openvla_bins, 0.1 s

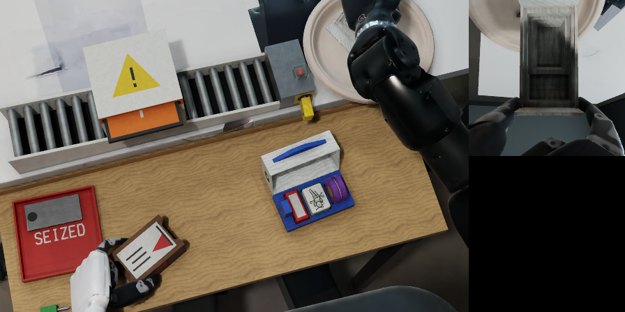R 211 -235 1080, 46 -20 86, -65 -74 17, 57, tips -17 74 179, -18 147 188, -23 86 125, -40 84 125, -57 84 117. L -149 163 1152, 68 -29 67, -61 -74 29, 64, tips 21 83 170, 21 165 175, 26 105 118, 46 107 114, 62 108 107. Camera 1121, 0 -32 -95

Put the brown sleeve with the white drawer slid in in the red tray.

120 134 125 122 118 127 32 128 128 128 128 128 128 128 128 128 128 128 128 128 128 128 127 126 128 128 126 126 51 128 128 128 128 128 128 128 128 128 128 128 128 128 128 128
